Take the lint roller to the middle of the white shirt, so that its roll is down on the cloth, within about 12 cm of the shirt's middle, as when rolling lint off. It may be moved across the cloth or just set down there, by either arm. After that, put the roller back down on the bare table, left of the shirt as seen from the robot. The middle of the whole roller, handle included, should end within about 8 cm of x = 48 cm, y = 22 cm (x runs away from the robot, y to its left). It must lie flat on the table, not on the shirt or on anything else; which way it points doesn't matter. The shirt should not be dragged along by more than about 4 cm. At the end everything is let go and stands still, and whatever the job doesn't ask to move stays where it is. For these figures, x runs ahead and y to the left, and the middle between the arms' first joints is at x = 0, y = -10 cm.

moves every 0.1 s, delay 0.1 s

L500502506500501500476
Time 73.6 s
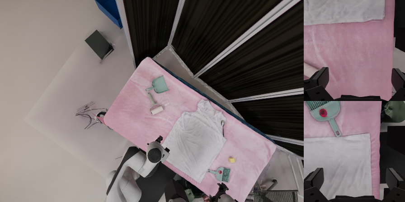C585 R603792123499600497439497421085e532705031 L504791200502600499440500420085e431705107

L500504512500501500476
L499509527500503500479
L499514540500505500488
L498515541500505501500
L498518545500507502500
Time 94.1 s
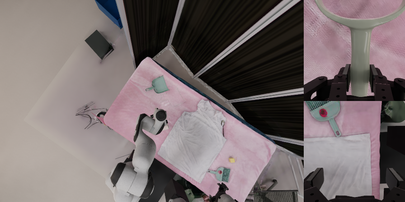C585 R603792123499600497439497421085e532705031 L511850251497600503404498472025e475710171

L478514504
L483516504
L488516503
L491515503
L492514502
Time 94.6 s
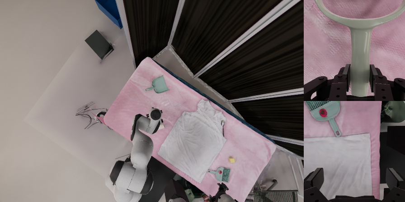C585 R603792123499600497439497421085e532705031 L503855253498600503404499472025e474711174

L493512502
L495509502
L497508502
L498509502
L498510502
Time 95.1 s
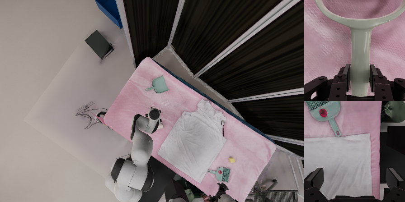C585 R603792123499600497439497421085e532705031 L502859253497600503404498473025e475713177

L499509502
L499507502
L499505501
L500505501
L500505501
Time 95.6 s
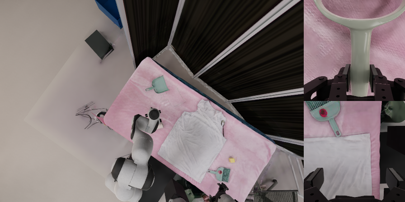C585 R603792123499600497439497421085e532705031 L501860253498600503404499472025e475714178

L500504501
L500503501
L500503501
L500503501
L500503500
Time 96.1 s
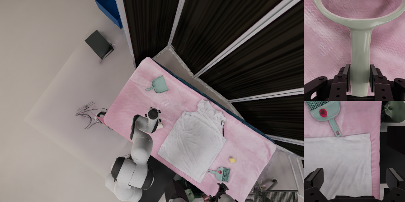C585 R603792123499600497439497421085e532705031 L501860253499600503404500473025e475714178

L500503501500500500539
L500503500500500500539
L500503500500500500539
L500501501500500500531
L501498501500500500522
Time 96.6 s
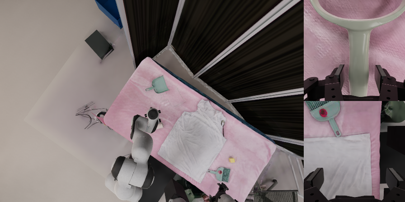C585 R603792123499600497439497421085e532705031 L501862253499600503404500473046e475714179

L502496502500500500513
L502496501500500500505
L501496500
L500497498
L499498498
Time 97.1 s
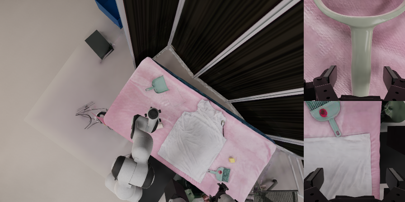C585 R603792123499600497439497421085e532705031 L501862254499600503404500473064e476715179

L499498497
L499498497
L499498497
L499498497
L499497497
L499497498
L500486498
L500477498
L501458494
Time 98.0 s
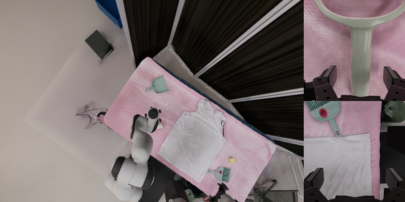C585 R603792123499600497439497421085e532705031 L501860254499600502404500473064e475713178

L501444490
L502437482
L502436475
L502449472
L501462472
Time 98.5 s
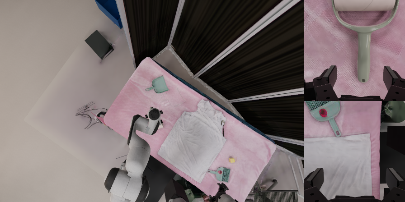C585 R603792123499600497439497421085e532705031 L504841251501600502403501474064e469706166

L498480480
L496492487
L495500494
L495503497
L496503499
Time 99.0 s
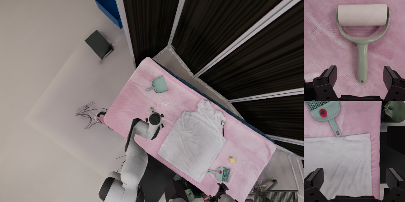C585 R603792123499600497439497421085e532705031 L505833245501600502403501474064e464701157

L497502500
L498502501
hold
hold
hold
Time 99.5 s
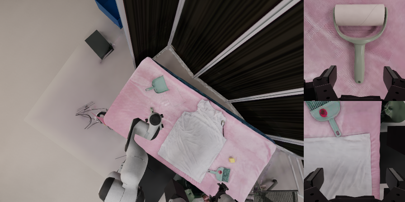C585 R603792123499600497439497421085e532705031 L504833244499600502404499473064e464701157

hold
hold
hold
hold
hold
hold
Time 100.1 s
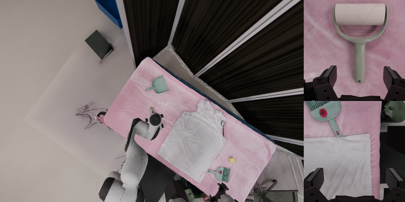C585 R603792123499600497439497421085e532705031 L504833245499600503404500473064e464701157

hold
hold
hold
hold
hold
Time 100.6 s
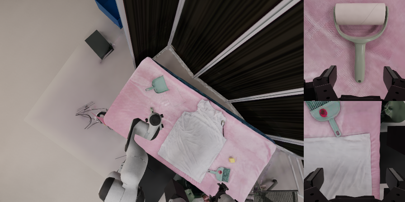C585 R603792123499600497439497421085e532705031 L504833245499600503404500473064e464701157

done
